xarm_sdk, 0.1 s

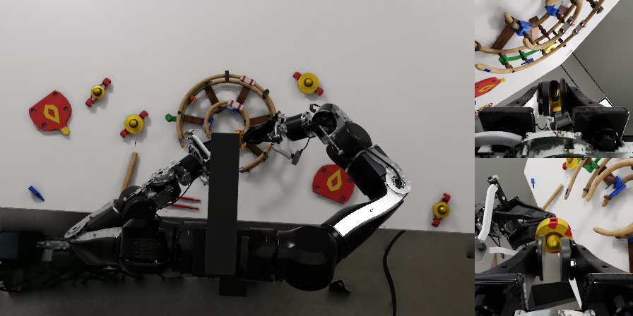R 272 -26 170, -28 84 -47, 46 -31 -83, 16. L 257 30 149, 66 -64 -39, 71 37 60, 13. Camera 10 -17 1560, 15 1 -99, 7 -100 0
right.set_servo_cartesian([272.3, -25.8, 170.5, -119.3, -17.4, 27.7])
right.set_gripper_position(162)
left.set_servo_cartesian([257.2, 30.3, 149.0, 123.2, 44.6, 70.4])
left.set_gripper_position(127)

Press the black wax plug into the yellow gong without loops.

right.set_servo_cartesian([274.1, -28.7, 168.7, -119.8, -17.1, 27.6])
right.set_gripper_position(0)
left.set_servo_cartesian([258.0, 27.4, 150.7, 123.5, 44.2, 70.8])
left.set_gripper_position(0)
